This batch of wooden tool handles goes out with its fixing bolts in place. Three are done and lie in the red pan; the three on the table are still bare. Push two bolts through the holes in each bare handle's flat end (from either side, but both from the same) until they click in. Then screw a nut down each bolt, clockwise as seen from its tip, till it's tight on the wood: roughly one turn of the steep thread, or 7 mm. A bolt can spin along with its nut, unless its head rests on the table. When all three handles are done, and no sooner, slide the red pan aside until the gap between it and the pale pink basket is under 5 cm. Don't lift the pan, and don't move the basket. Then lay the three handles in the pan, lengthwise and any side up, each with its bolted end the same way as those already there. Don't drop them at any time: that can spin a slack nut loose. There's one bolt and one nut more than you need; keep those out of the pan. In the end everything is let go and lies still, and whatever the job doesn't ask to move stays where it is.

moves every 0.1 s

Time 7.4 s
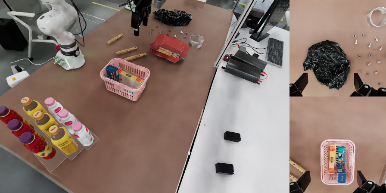C554 R502602415499600501461500408090e399550470 L623599646496600499454497411090e524552702

L491510495501503500460
L482519490501506500460
L465536480503512499460
L451547475503517498460
L439554473504520498474
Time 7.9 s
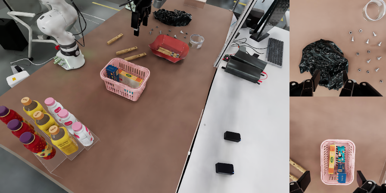C554 R502602415499600501461500408090e399550470 L615610637494600501445497417042e521551701

L434557476505521497480
L434557480506522497500
L436557482506522496500
L438557482505522497500
L440557481505522497500
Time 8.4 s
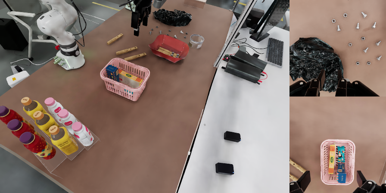C554 R502602415499600501461500408090e399550470 L591633625494600508425501433029e510549702

L441556481505522497500
L443555480505522498500
L443555479505522498500
L445554477505522499500
L447556474504522499500
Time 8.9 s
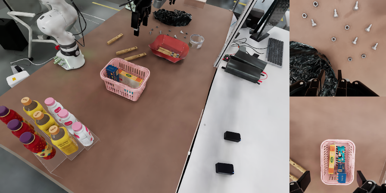C554 R502602415499600501461500408090e399550470 L568655615497599515411504455029e507549699

L448558471504522500500
L449560469505522501500
L449561468505522502500
L449561466505521503500
L449561465504520503500
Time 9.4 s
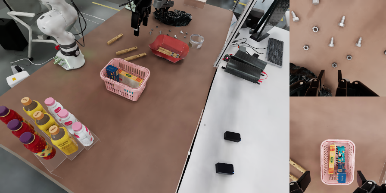C554 R502602415499600501461500408090e399550470 L546677605499597523402503482029e512553689

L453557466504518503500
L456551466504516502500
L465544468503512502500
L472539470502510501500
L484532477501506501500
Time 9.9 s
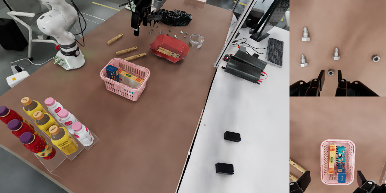C554 R502602415499600501461500408090e399550470 L529696596500596528400500502029e519561675

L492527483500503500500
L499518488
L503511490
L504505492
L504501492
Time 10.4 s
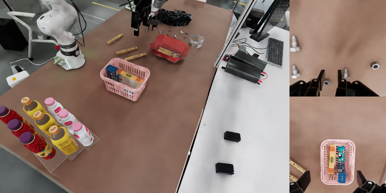C554 R502602415499600501461500408090e399550470 L527702595499596529400498505029e522565670

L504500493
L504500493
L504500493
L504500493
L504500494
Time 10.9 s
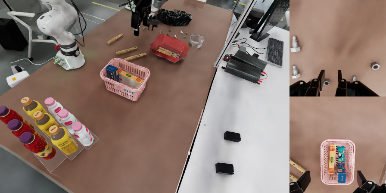C554 R502602415499600501461500408090e399550470 L527702594499596529400498505029e522565670

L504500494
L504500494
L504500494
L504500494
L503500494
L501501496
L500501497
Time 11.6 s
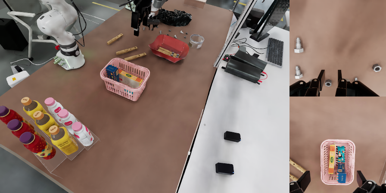C554 R502602415499600501461500408090e399550470 L528701593501596528400500504029e522565670

L499502498
L500501499
hold
L492499507502500500500
L485496516504500500500
L473492529507500499500
L462488543509500499500
L459486548510500500500
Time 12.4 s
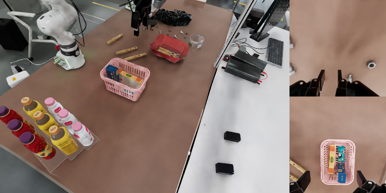C554 R502602415499600501461500408090e399550470 L522702598501594533400500504029e521565670

L460483551510500500500
L470488544508499500500
L478494537506499499500
L486499528504498500500
L491501521503498500500
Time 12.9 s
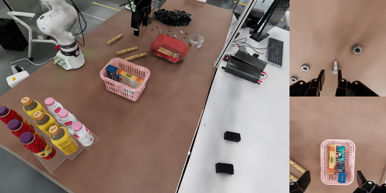C554 R502602415499600501461500408090e399550470 L513702607503592540400501505029e517562672

L494499516
L495497512
L496496510
L496496509
L496496509
L496496509
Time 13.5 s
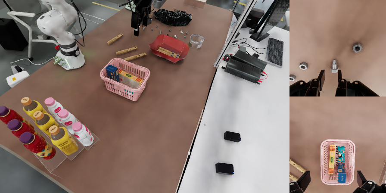C554 R502602415499600501461500408090e399550470 L513703609502591541400501504029e517562672

L496496508
L496495507
L496495507
L496495507
L496495507
L496495507
L496495507
L497495506
L498495505
L499496503
L499497502
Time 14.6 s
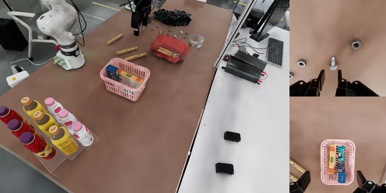C554 R502602415499600501461500408090e399550470 L512702611502591541400501503029e516561673

L499498501
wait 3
L499510500
L500521499499502501500
L500530499
L502536499
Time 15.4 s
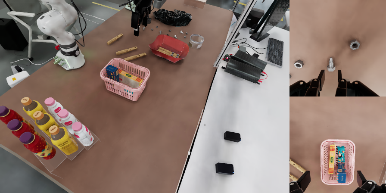C554 R502602415499600501461500408090e399550470 L511705612501592540400500503029e516561672

L504533498
L504529496
L504523495
L505518493
L505515493
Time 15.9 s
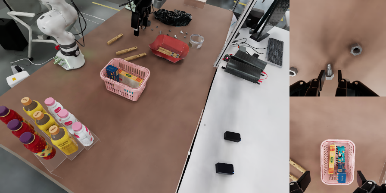C554 R502602415499600501461500408090e399550470 L511710613500591540400498504029e518564670

L505514492
L505514493
L505515493
L505514493
L505514493
L506513493
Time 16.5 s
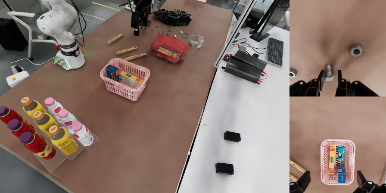C554 R502602415499600501461500408090e399550470 L511711613500592540400498504029e519564669

L506512493
L506512493
L505512493
L505512493
L505512493
L504511493
L502508493
L501505495
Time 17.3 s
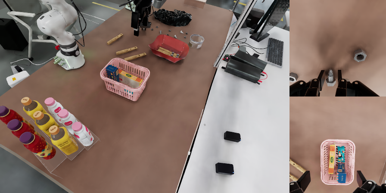C554 R502602415499600501461500408090e399550470 L512714612502591540400500505029e519566667

L501502496
L501502498
L501502498
L501502498
L501502498
L501502498
L501502499
L501502500
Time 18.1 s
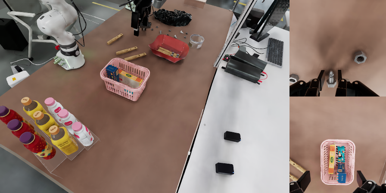C554 R502602415499600501461500408090e399550470 L512714611502592540400500505029e520566667

L500502500
L500502500
L500502500
L500502501501500500470
L500501501501500500470
L500501501501500500471
L497501502501500501488
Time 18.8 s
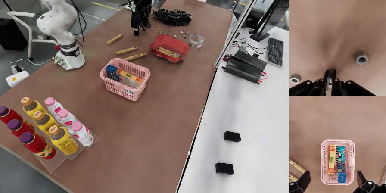C554 R502602415499600501461500408090e399550470 L513713610502592540400501505010e520566667

L497486502500500500490
L497471501500500500490
L493458483490494492490
L489447467481488484490
L485449453471483478490
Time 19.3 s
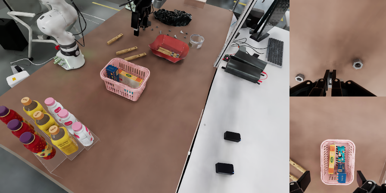C554 R502602415499600501461500408090e399550470 L512708601507595530400508496009e517564669

L484457448466481474490
L483470451463480475490
L486481455463480478490
L492488472473486486490
L495490473474487489490
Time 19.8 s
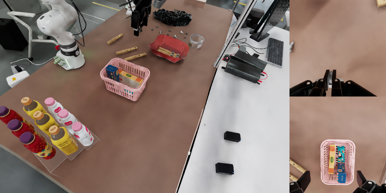C554 R502602415499600501461500408090e399550470 L505700580533594492410528466009e505560671

L500490481480490493490
L499490473476488492490
L497493479481491494490
L493493469476489494490
L494494473481492496490
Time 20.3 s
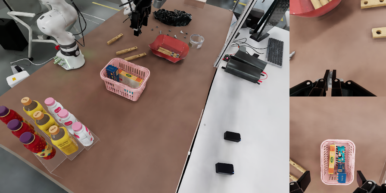C554 R502602415499600501461500408090e399550470 L503699570544585471419524447009e501561669

L493494462475490494490
L496494470481492495490
L496494464476490494490
L495493459473490494490
L496500460473490494490
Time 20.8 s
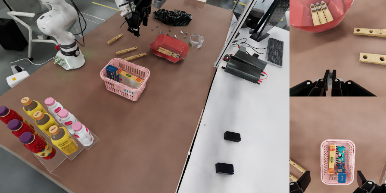C554 R502602415499600501461500408090e399550470 L500699557553570451426509433009e496566662

L496509465476492496490
L499515477485495497490
L503518486492496498490
L506513492497497499490
L507506494
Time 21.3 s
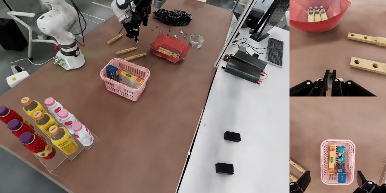C554 R502602415499600501461500408090e399550470 L498707551557560444430501429009e492574654

L507500495
L506499498
L505501500
L505502501
L505502501
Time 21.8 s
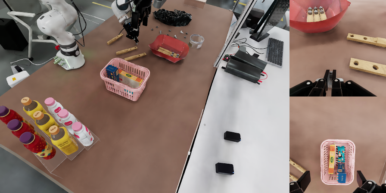C554 R502602415499600501461500408090e399550470 L498708549557560443430500429009e492576653

L505503501
L504502502
L504502502
L504502502
L504502502
L504502502
L504502502
L504503503
L503503503
L502503503
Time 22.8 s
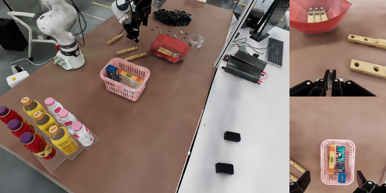C554 R502602415499600501461500408090e399550470 L499708549558559443430500428009e492576653

L502502503
L502502503
L502503503
L502502503
L501502503
L501502503
L501502503
L501502503
L501501502501500500520
L500500500501500500520
L500500500501500500520
L500497499500500500510
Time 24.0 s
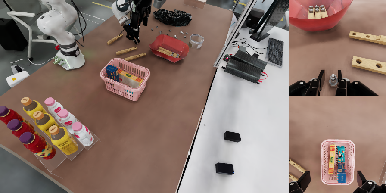C554 R502602415499600501461500408090e399550470 L499710550558560444430501428029e492577652

L500492496
L500488494
L500473495
L501459495
L517450505511505502500
L533444517524510504500
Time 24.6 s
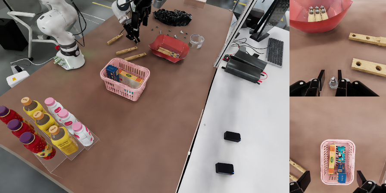C554 R502602415499600501461500408090e399550470 L500707550557562447430504429029e494575654

L545451527532515507500
L543457527526515507500
L541467531525516507500
L526477530520514506500
L520482530522516507500
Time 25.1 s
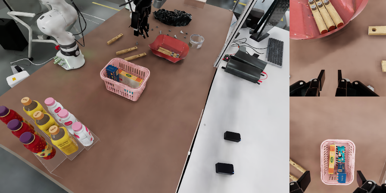C554 R502602415499600501461500408090e399550470 L518700557544583465419520445029e506566663

L515481525519516507500
L520479525520518508500
L521477522517517508500
L527476524518518509500
L524477523515517509500
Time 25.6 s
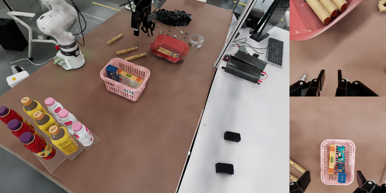C554 R502602415499600501461500408090e399550470 L528700565529594482409522466029e515565667

L530477527519520510500
L524477523515517508500
L530476524518521512500
L536475524520524515500
L536482522520524517500
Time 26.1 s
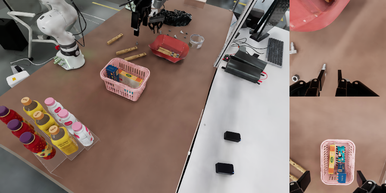C554 R502602415499600501461500408090e399550470 L541698577513599503401513492029e523565671

L534490515517522517500
L519505504510515513500
L503517495504510510500
L492515491501506507500
L490508491500505504500
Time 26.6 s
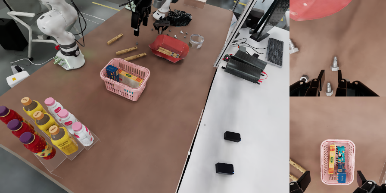C554 R502602415499600501461500408090e399550470 L549704582502599516400501505029e532570670

L494496489498504502500
L497488489497505501500
L499484489497504500500
L499484490497504500500
L499484490497504500500
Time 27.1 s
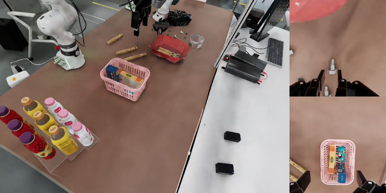C554 R502602415499600501461500408090e399550470 L548706582500599516400500505029e533572668

L499485491497504500500
L499485491497504500500
L499485491497504500500
L499485491497504500500
L499485491497504500500
L499486493498504500500
L499488497499503500500
L499492501
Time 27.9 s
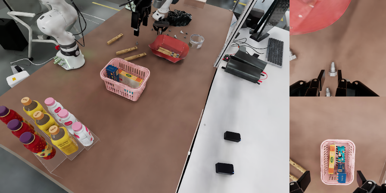C554 R502602415499600501461500408090e399550470 L548703578501599514400500509029e533572668

L499494503
L499495504
L499495504
L499495504
L499495504
L499495504
L499496504
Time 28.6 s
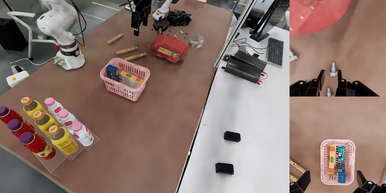C554 R502602415499600501461500408090e399550470 L548702578501599513400500509029e532571669

L499497505
L499499505
L498500504
L498501504
L498501504
L498501504
L498501504
L498501504
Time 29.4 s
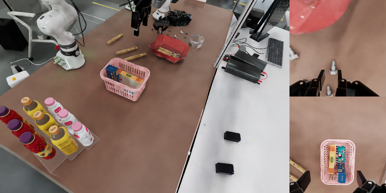C554 R502602415499600501461500408090e399550470 L548702579501599514400500509029e532571669

L499501503
L499500502
L500500502
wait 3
L500511501
L500522501
L501530501
L502537497
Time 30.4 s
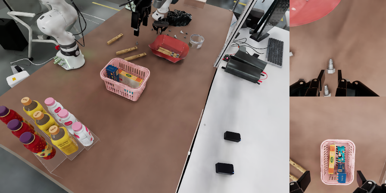C554 R502602415499600501461500408090e399550470 L547705581500599516400499509029e532572669

L504534494
L504529492
L505522491498500498500
L506518490498500497500
L507515489498500497500
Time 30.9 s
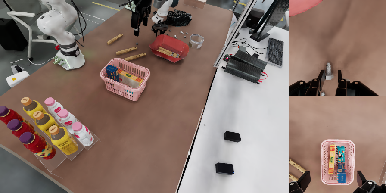C554 R502602415499600501461500408090e399550470 L546711582499599516400497509029e534574667

L507514489498500497500
L506515489498500497500
L506515489498500497500
L506515489498500497500
L506514489498500497500
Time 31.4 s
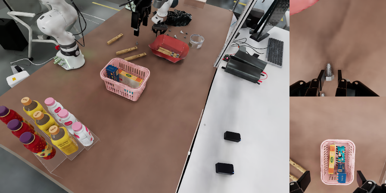C554 R502602415499600501461500408090e399550470 L546711582499599516401497510029e534574666

L507513489497499497500
L507513490497499497500
L507513490498499498500
L506513491498499498500
L506513491498499498500
L505512491498499498500
L506512491498499498500
L506512491498499498500
L506512491498499498500
L506512491498499498500
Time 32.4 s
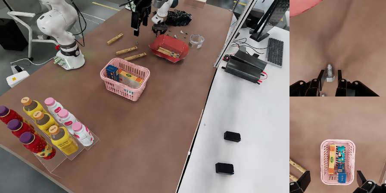C554 R502602415499600501461500408090e399550470 L546712582499599515401498510029e534575666

L506512491498499498500
L505511492
L503509493
L502505494
L500500500500500500500
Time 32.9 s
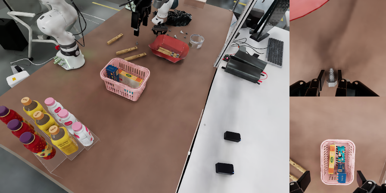C554 R502602415499600501461500408090e399550470 L547714580500599514400499510029e535576665

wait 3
L499498498
L498495496500500499500
L498497496
L498499496
L499500497
L500502498
L501502498
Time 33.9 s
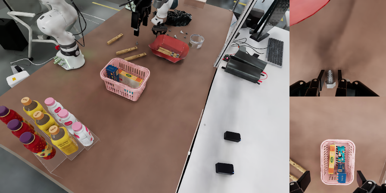C554 R502602415499600501461500408090e399550470 L547714580501599514401499510029e534576665

L501502498
L501502498
L501502499
L501502499
L501502499
L501502499
L501502499
L501502499
L500502499
L500502500
L500502500
L499502500
L499502500
L499502501
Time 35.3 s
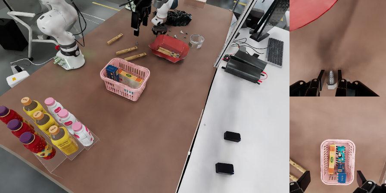C554 R502602415499600501461500408090e399550470 L547714579502599514400500510029e534576665

L499501501500500500470
L499501501500500500470
L499501501500500501471
L496502502501500501488
L496487502501500501489
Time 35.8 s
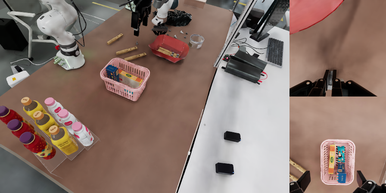C554 R502602415499600501461500408090e399550470 L548714579502599514400501510011e534576665

L496473502501500501489
L492448500500497498490
L488425500499493495490
L473429499495482485490
L463443500492474478490
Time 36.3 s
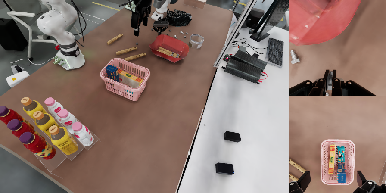C554 R502602415499600501461500408090e399550470 L546701574508599509400509499011e529571667

L463464507493477480490
L461481509491476478490
L475489511492482483490
L478492508489478481490
L485491507490483485490
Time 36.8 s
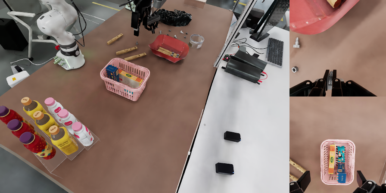C554 R502602415499600501461500408090e399550470 L532697571531595505410531468011e516566666

L480490504486479482490
L484488505488484485490
L478488503484480482490
L483487506488484485490
L479487504483480482490
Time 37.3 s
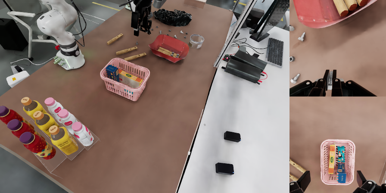C554 R502602415499600501461500408090e399550470 L523697568549587496428539442011e506566663

L485488505487484486490
L478490501481480481490
L472492498475476478490
L465494492468473475490
L460495488465475475490
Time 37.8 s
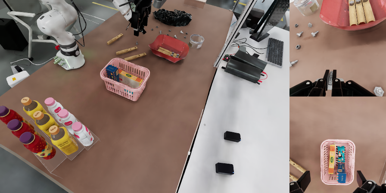C554 R502602415499600501461500408090e399550470 L512696567571569489458530414010e495570659

L461496485465478476490
L469500486469482480490
L477505487472484483490
L491511490482489489490
L501516493490492493490
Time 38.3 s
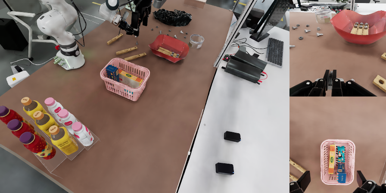C554 R502602415499600501461500408090e399550470 L498700563587546482478502402010e479582650

L507512497496495497490
L510505499499496498490
L508496501500497499490
L505491501
L504489502
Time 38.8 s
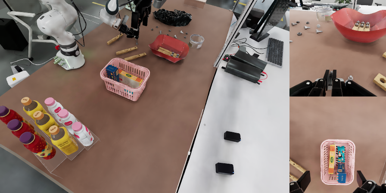C554 R502602415499600501461500408090e399550470 L499705561588544482481499402010e478588647

L504490503
L504490505
L505491505
L505491505
L505491505
L505491505
L505491505
L504491505
L503493504
